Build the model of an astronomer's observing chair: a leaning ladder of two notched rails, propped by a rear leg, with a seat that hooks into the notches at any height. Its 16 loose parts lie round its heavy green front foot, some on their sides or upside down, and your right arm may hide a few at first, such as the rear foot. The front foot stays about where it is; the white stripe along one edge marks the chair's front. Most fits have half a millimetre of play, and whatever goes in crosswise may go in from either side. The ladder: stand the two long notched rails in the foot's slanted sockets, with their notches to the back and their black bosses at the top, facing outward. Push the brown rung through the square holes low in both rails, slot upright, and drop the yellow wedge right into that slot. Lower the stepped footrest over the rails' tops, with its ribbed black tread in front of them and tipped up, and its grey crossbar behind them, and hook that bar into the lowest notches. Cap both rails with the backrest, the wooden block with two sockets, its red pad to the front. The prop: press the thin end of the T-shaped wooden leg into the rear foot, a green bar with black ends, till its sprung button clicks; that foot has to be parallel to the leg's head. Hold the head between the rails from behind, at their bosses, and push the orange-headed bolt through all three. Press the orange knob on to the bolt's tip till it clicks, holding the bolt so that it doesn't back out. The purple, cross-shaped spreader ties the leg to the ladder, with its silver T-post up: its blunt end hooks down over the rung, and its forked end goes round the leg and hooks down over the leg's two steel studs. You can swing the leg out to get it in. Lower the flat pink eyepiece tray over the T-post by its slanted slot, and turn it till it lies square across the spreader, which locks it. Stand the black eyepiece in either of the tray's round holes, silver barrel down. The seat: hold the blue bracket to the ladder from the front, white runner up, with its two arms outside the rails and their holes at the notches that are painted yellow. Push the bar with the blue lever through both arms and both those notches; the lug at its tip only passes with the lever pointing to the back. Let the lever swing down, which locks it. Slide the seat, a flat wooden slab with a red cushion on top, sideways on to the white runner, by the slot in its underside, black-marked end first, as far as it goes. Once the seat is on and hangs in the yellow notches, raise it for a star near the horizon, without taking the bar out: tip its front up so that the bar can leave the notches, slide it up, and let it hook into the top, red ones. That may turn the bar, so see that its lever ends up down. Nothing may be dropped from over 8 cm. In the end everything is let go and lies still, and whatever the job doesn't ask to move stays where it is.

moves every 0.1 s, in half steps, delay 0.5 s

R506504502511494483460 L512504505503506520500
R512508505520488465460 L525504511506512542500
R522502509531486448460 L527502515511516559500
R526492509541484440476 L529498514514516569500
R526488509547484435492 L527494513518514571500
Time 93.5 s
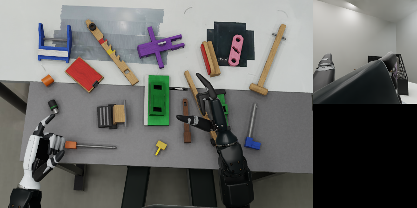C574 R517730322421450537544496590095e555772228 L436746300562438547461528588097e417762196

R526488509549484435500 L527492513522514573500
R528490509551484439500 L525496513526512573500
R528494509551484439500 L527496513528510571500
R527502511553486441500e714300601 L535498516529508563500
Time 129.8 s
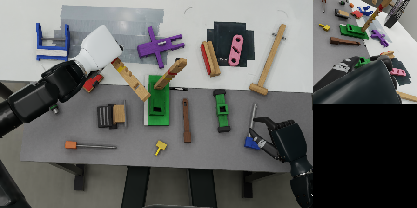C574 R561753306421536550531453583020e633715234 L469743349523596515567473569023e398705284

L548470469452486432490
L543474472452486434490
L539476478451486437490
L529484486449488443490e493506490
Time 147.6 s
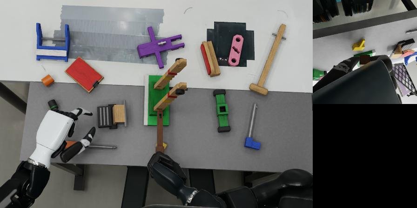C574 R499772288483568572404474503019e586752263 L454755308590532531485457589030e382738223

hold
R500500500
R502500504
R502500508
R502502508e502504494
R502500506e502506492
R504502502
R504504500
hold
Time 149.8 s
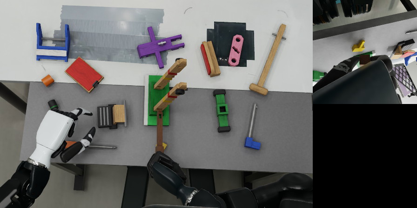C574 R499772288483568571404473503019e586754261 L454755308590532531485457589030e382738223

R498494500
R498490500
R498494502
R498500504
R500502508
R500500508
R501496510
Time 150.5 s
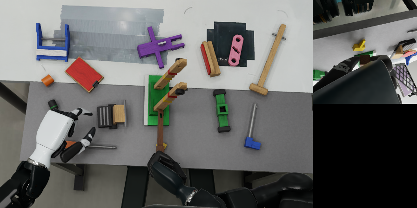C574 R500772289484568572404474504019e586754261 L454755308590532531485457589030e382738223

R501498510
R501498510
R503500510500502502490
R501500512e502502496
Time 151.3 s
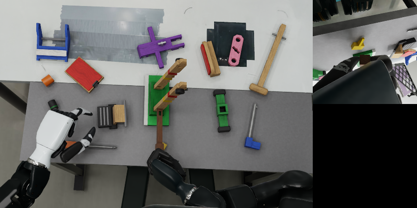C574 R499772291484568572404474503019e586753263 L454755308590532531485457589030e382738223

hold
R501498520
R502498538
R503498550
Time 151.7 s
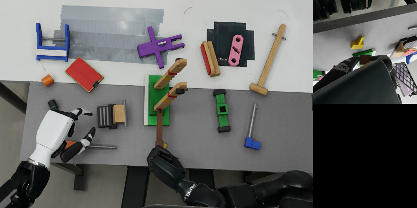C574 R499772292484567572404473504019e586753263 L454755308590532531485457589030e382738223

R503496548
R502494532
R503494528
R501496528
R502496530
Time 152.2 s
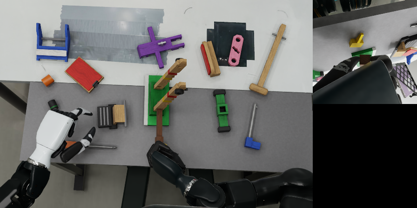C574 R499773296484568572404473503019e587751264 L454755308590532531485457589030e382738223

R501496524
R503496516
R503496512
R503494512502502500490
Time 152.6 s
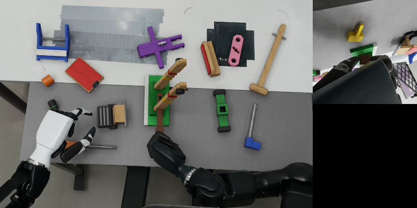C574 R499773302484568572404473503019e587749267 L454755308590532531485457589030e382738223

R501494514
R501496514
R501498514
R501498514
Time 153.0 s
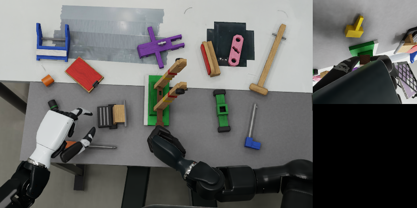C574 R499773306484568572404473503019e587747269 L454755308590532531485457589030e382738223

R501498514
R501498512
R500498508
R500498504
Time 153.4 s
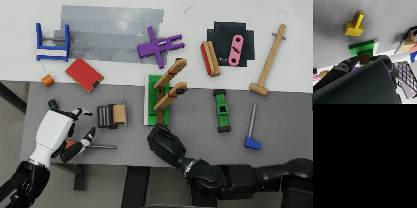C574 R499773307484568572404474503019e587747270 L454755308590532531485457589031e382738223

hold
hold
hold
R500498504
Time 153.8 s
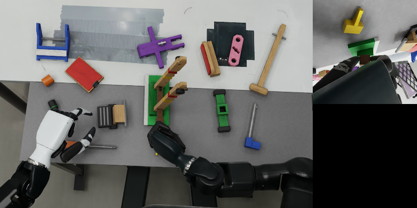C574 R499773309484567572404474503019e587746270 L454755308590532531485457589031e382738223

R502500506
R503500516
R503500522
R503500518
R503500514
R503500514
R503498516
R503500512
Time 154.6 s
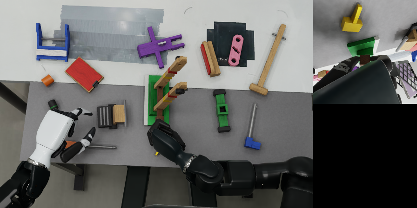C574 R499773311484567572404473504019e587746271 L454755308590532531485457589031e382738223

R503500512
R503498512
R503498510
R502498506
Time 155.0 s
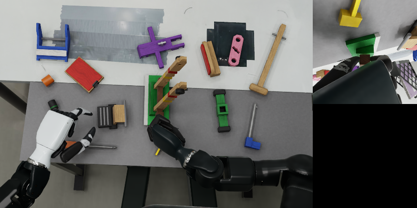C574 R499773314484567572404473504019e587745272 L454755308590532531485457589031e382738223

R504500506
R502500506
R502500506
R502498506
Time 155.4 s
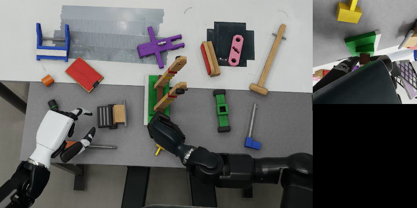C574 R499773315484567572404473504019e587744273 L454755308590532531485457589031e382738223

R502498506
R502500506
R502500504
hold
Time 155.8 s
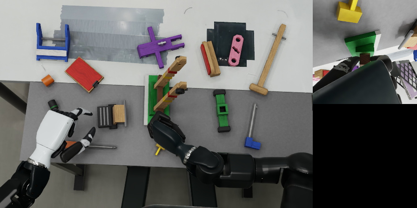C574 R499773315484567572404473503019e587744273 L454755308590532531485457589031e382738223

hold
R502500502502502500521
R502500502502502500521
R502500502502502500509
R497504490498498500505
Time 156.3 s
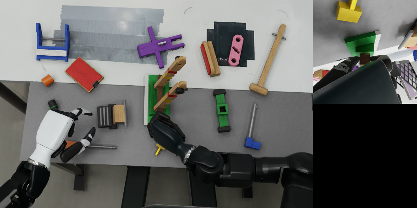C574 R499773316484568572404473503019e587744273 L454755308590532531485457589031e382738223

R497502490
R498502492
R498502494
R498502496
hold
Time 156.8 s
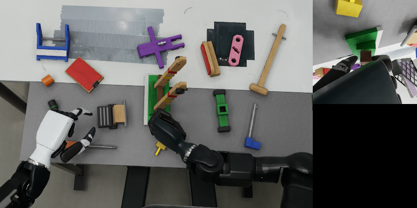C574 R500772317485566573404473505026e587744273 L454755308590532531485457589031e382738223

hold
R506464494502496500500
R511428489502494500500
R526430467518468505500
R539446448534444508500
R569506432532436494500
R581540436527436485500
R571556444523436477500
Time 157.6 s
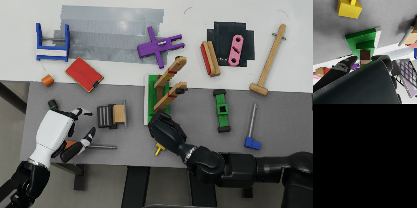C574 R500769315484567572404473503027e590742273 L454755308590532531485457589031e382738223

R559560451520436471500e541454488
R532556466514440469500e507468516
R511554479506448470500
R482546505505462478500
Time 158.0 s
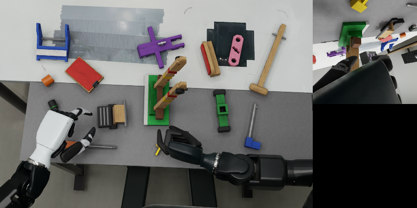C574 R504760302449550570414473457027e605732270 L454755308590532531485457589031e382738223

R461540520503474484500
R467522516502486492500
R480504505502494498500e482510509
R494500498e498508498
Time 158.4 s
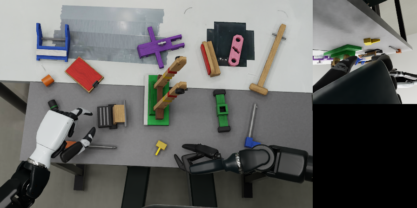C574 R514772290431555548439493421027e612724268 L454755308590532531485457589031e382738223

hold
hold
hold
hold
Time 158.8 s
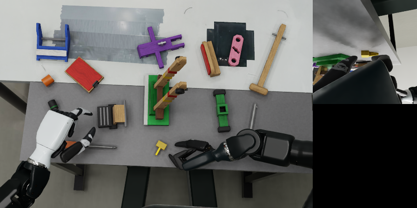C574 R509779293430561538452499412027e605724276 L454755308590532531485457589031e382738223

hold
hold
R492506506
R485510511502500502500
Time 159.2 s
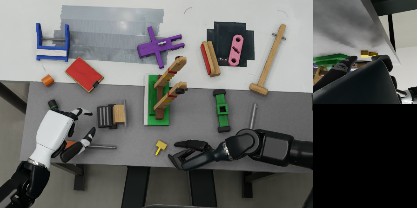C574 R509779292430561538452500412027e605725276 L454755308590532531485457589031e382738223

R481510511
R484506505
R486506503
R486506505
R484508505
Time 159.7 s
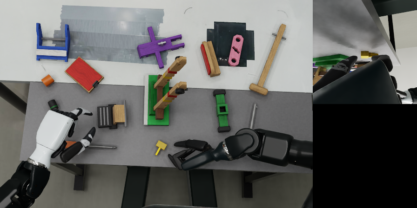C574 R508780293431561538452500412027e604725276 L454755308590532531485457589031e382738223

R488504503
R490502503
R490502503e492514496
R492502502e494514494
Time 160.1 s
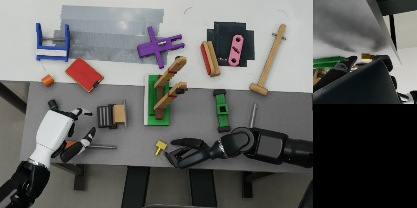C574 R506782295431561539452501412027e601727277 L454755308590532531485457589031e382738223

R494502500
hold
hold
R500500500500500500469
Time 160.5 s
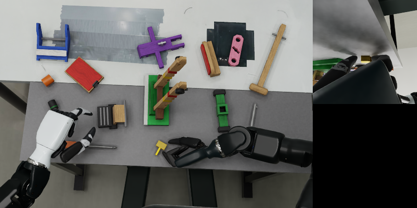C574 R504783295430561538452501412027e600728277 L454755308590532531485457589031e382738223

R500500500500500500469
R500500500500500500489
R500500500500500500489
R500500500500500500489
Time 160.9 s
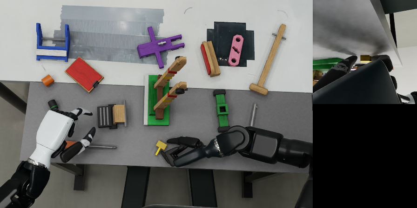C574 R504783296430560538452500412027e599730277 L454755308590532531485457589031e382738223

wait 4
R502464502496502502490
R504428504494506502490
R521416519473522511490
R538424534451536521490
R557442547443544519490
R565452549439546517490
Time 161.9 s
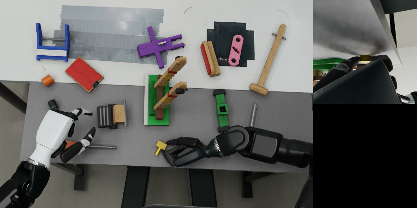C574 R503782295430561538452499412017e600729277 L454755308590532531485457589031e382738223

R565456553441548515490
R565458553441548515490
R561462551441548515490
R559466549441548513490
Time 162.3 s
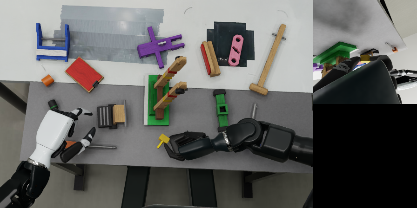C574 R507767299429563533440471426017e606724275 L454755308590532531485457589031e382738223

R555470547441548513490
R550470543441548513490
R546474544441546513490e522464491
R542474546441546513490e518464497
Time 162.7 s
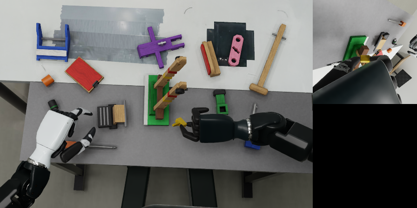C574 R517757308430567526428437470017e614721269 L454755308590532531485457589031e382738223

R541476548443546511490
R536478542441544513490
R530484540441542515490
R526486541441542515490
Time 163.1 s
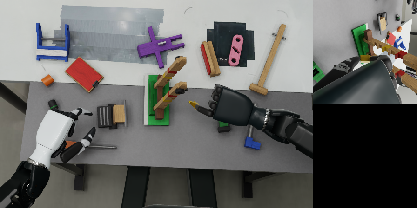C574 R527751318430569518436428527017e619717265 L454755308590532531485457589031e382738223

R520490539439542517490
R516492537439540517490
R510496536437540519490
R504498534437538521490
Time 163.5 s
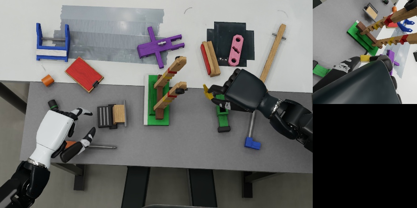C574 R534748326427568509460447575017e621712265 L454755308590532531485457589031e382738223

R500504530439538523490
R497508528439538525490
R497512528439536525490
R498508532443536523490
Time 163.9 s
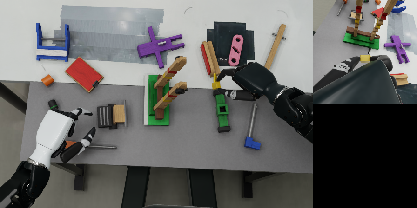C574 R539748333420560502492486599017e620710268 L454755308590532531485457589031e382738223

R492512530443536525490e466456542
R485518525443534529490
R479524521444534533490
R473528513444534535490e464500530
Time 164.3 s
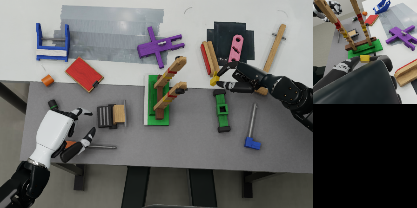C574 R539750337409542501517536592017e616706274 L454755308590532531485457589031e382738223

R468538506444534537490
R462540504446534539490
R456542500446538543490
R452550493448536543490
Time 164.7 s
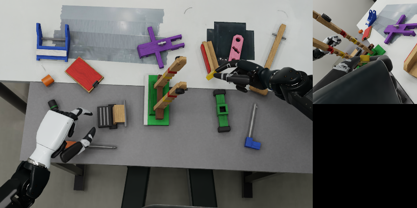C574 R537753343403523513526575561017e610700281 L454755308590532531485457589031e382738223

R449544487454534542490
R445534485458532542490e474546501
R445518485472522532490e474524507
R443508485483510519490
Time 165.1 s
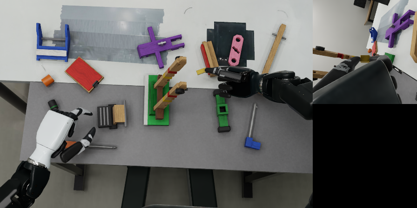C574 R531758346406502535510597521017e604704284 L454755308590532531485457589031e382738223

R464498492491504511490
R484498495
R496500498
hold
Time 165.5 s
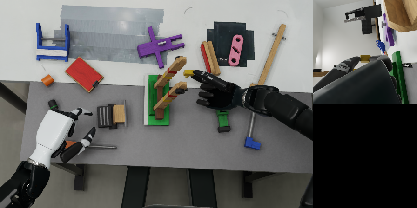C574 R522765345419491558482598491017e600714284 L454755308590532531485457589031e382738223

hold
R512500497
R522500495
R526502495
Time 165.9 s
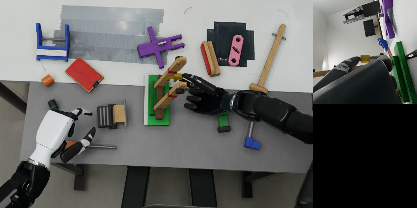C574 R515765343421489561476596486017e597716285 L454755308590532531485457589031e382738223

R522500493
R518500491
R516500491
R516502493500496498490e506486502
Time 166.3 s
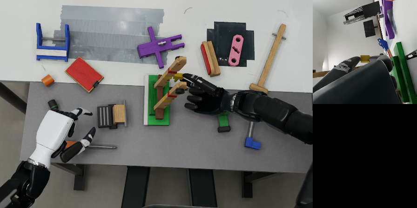C574 R517765343422489561476596486017e598716285 L454755308590532531485457589031e382738223

R516502493e506484504
R510498495
R504494502
R500496500
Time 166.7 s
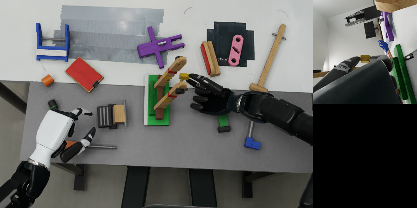C574 R521765343422489562475596486017e600715284 L454755308590532531485457589031e382738223

hold
hold
hold
R474494505
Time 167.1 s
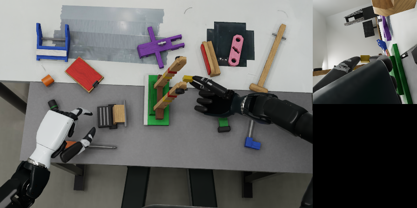C574 R523766341421490561477596485017e601714284 L454755308590532531485457589031e382738223

R448490511500502500490
R433486512
R428484506
R452486505
R468492502
R474496499
R474494499e492514498
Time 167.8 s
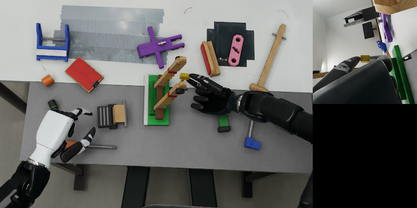C574 R519765343422491562477596485017e599714285 L454755308590532531485457589031e382738223

R472492497e492516498
R480504497
R490520497
R494518498498502498490
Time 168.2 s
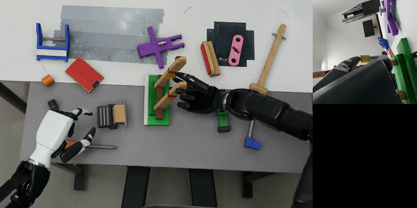C574 R510763344422490561477596485017e594714288 L454755308590532531485457589031e382738223

R494512498
R494506500
R494504498
R494504498
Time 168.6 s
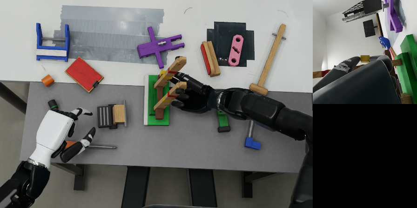C574 R506763344422490561476596486017e592716288 L454755308590532531485457589031e382738223

R494504500e498514494
R496504498e500514494
R498506496
R502510496
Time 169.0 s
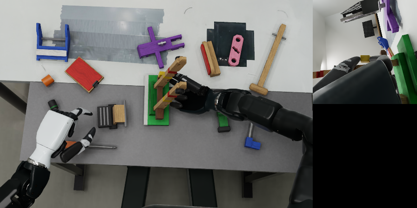C574 R505764344422491562477596485017e591717288 L454755308590532531485457589031e382738223

R502510496
R500512496
R498516496
R496516496
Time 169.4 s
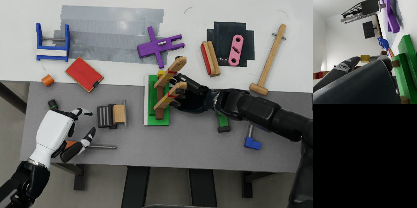C574 R505764344423491563476596485017e591719288 L454755308590532531485457589031e382738223

R496512498
R498506498
R498504498
R498502496
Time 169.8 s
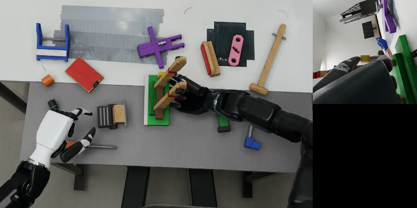C574 R505765344423491563477596485017e591719287 L454755308590532531485457589031e382738223

R498502496
hold
R500502498500500500521
R500502500500500500521
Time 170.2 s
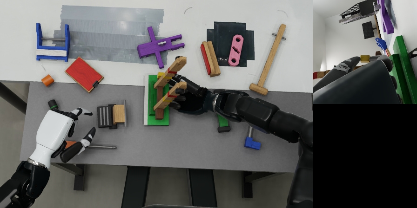C574 R505767344423491563477596485017e590720287 L454755308590532531485457589032e382738223

R500502500500500500509
hold
hold
hold
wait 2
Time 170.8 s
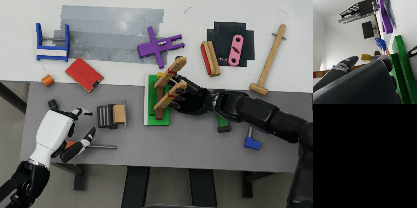C574 R505767344423491563477596485024e590721287 L454755308590532531485457589032e382738223

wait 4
R527506489
R557512475
R560490495514494491500
R551466521529490484500
R514448537545484482500
R486446539553480479500
R473460527549480479500
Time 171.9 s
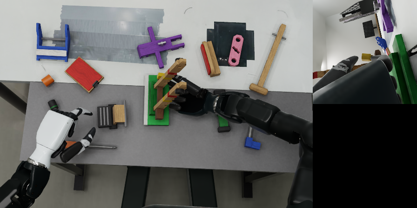C574 R506767342422490562476596486024e591720287 L454755308590532531485457589032e382738223

R471470518541480484500
R471478512531484486500
R470482510525490489500e471476522
R478486505514494495500
